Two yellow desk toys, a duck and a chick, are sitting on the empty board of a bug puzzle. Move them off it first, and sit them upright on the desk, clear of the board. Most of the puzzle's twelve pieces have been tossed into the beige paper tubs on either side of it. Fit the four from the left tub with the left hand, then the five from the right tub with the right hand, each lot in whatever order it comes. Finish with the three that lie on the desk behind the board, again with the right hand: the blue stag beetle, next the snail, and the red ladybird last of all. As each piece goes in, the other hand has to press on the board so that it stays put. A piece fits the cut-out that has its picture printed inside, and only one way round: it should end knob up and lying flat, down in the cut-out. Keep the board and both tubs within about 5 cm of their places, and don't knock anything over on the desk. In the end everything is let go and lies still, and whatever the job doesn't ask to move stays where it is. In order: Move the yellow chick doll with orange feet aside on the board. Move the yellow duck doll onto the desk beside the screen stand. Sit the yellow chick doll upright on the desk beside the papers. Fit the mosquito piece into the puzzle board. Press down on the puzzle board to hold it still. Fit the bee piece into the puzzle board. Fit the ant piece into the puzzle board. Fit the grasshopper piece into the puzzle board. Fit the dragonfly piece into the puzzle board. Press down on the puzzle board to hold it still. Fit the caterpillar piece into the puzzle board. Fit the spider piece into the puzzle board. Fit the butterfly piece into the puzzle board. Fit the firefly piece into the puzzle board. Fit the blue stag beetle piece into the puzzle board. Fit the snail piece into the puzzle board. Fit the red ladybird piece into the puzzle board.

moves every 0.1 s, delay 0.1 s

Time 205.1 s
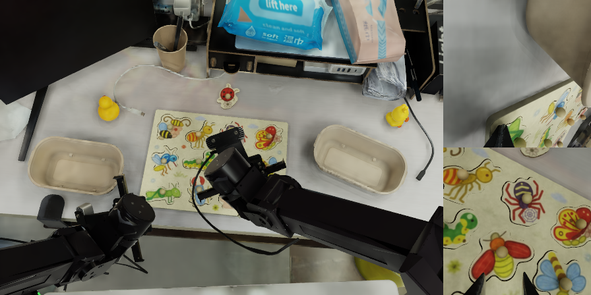C566 R509702330491577563592482534024 L463712311516576562486439578000

R496499536500486496500 L502499501
R497498533500488497500
R497498534500487497500
R496499536500485497500
R499499532500487497500
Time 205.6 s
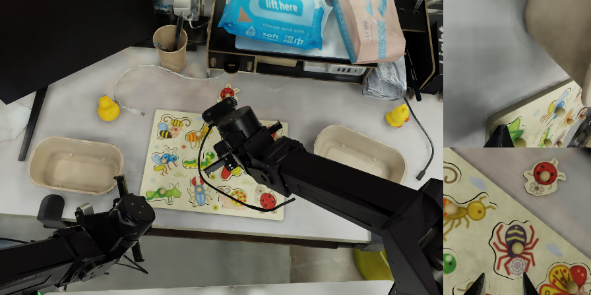C566 R508703345483580558582480553024 L463712311516576563486439578000

R499499532501487497500
R497500532501487497500
R499500530500488498500
R500499518500493498500
R499499514501493499500
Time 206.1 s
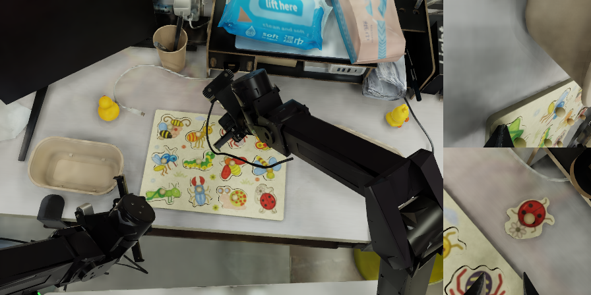C566 R509703359475581553571478567024 L463712311516576563486439578000

R498499515501493499500
R499499517501494499500
R500498515501496499500
R499498511501496499500
R499499510500497499500
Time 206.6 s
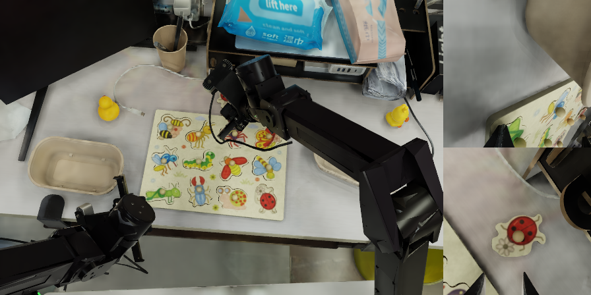C566 R508704365472581551564477573024 L463712311516576563486439578000

R500499510500497500500
R500499510501497500500
R500498510501497500500
R500498507
R500498504
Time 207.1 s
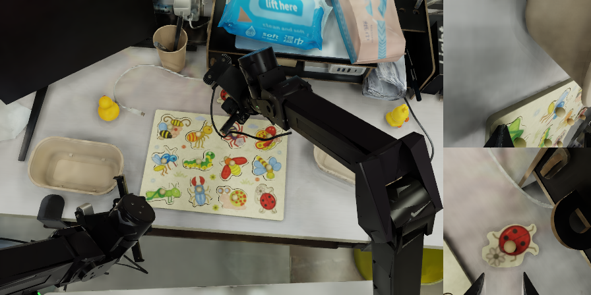C566 R508704369469582549560477576024 L463712311516576563486439578000

R500498503
R500498503
R500498503
R500498503
R500498502
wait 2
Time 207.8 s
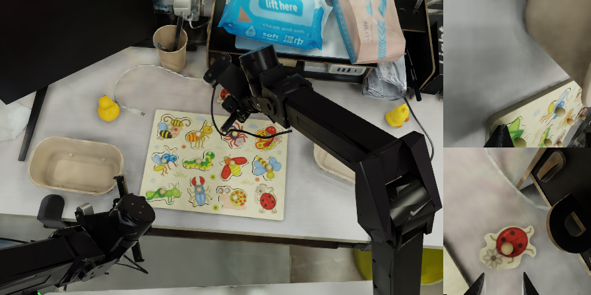C566 R508704369469581549560476577024 L463712311516576563486439578000

hold
R498505503498503501500
R496510506495506503500
R496514507493509504500
R496515506492509505500
R496518506495506503500
R495521506497503502500
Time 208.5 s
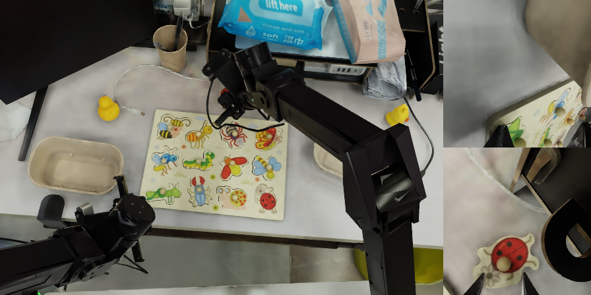C566 R507709373470583546567484572024 L463712311516576563486439578000

R496514504
R497504503
R500505500
R500505499
R500504498499500499493
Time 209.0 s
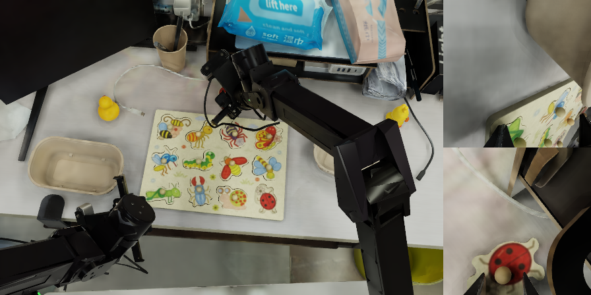C566 R505712375469583546569486571024 L463712311516576563486439578000

R501504498499500499493
R502504497499500499478
R502503497499501499481
R502503497499501499490
R502503497499500499490
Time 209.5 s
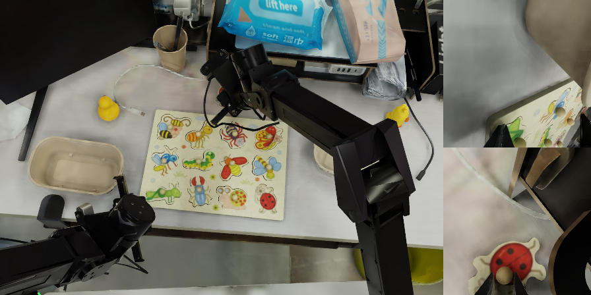C566 R505712375469583546569486571011 L463712311516576563486439578000

R501494497499500499490
R501484497
R504474492
R504465490
R502472495
R500487498
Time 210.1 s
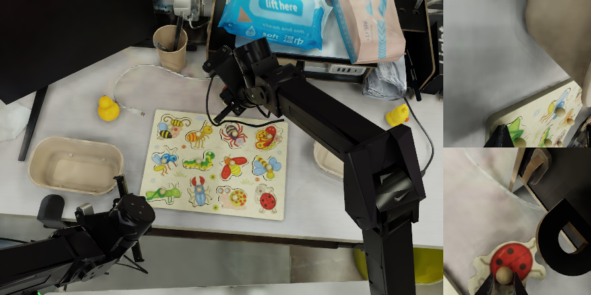C566 R507705372470584545569486571011 L463712311516576563486439578000

R500496499
R499495501
R498494502
R498494502
R498494502
R499495502
R499496502
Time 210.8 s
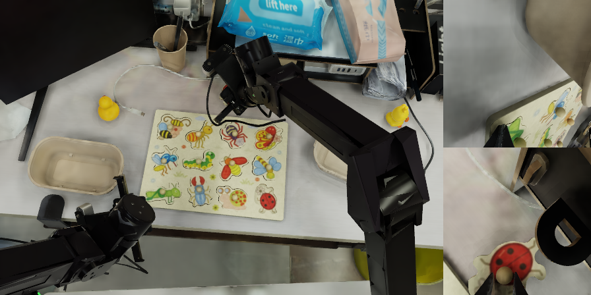C566 R507704371471584545568486572011 L463712311516576563486439578000

R499497501
hold
hold
hold
hold
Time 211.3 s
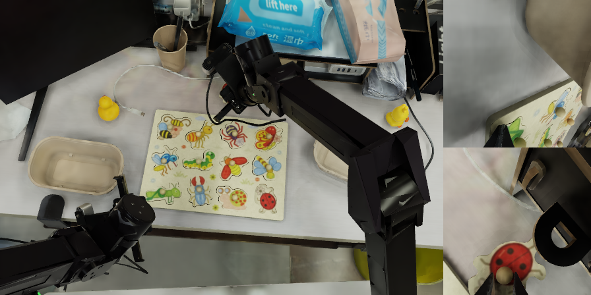C566 R507703372470584545569486571011 L463712311516576563486439578000

R504493488495501496490
R508486475490502492490
R509485471489502491490
R512493466487503489490
R515501461485504486490
R513503468488503488490
